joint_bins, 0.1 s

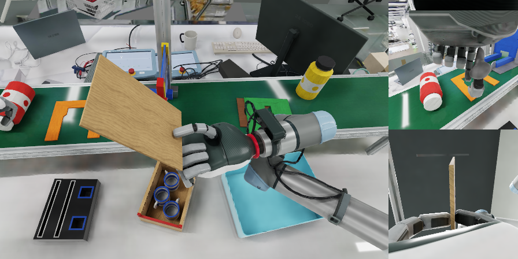R joints 47 -52 77 37 -228 -108, 414 26 467, 0 65 76, -3 76 -65, 3, tips -25 110 199, -22 129 203, -33 93 138, -54 91 136, -77 93 132. L joints -70 -85 -121 -150 248 -74, 528 477 321, 1 0 -100, 88 -47 1, 22, tips 4 109 196, 7 149 198, 21 107 130, 41 110 127, 63 116 119. Camera 182 11 825, 56 -6 -83, -4 -100 5

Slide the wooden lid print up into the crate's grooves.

128 127 129 127 128 128 0 128 128 128 128 128 128 128 128 128 128 128 128 128 128 128 128 128 128 128 128 128 67 128 128 128 128 128 128 128 128 128 128 128 128 128 128 128
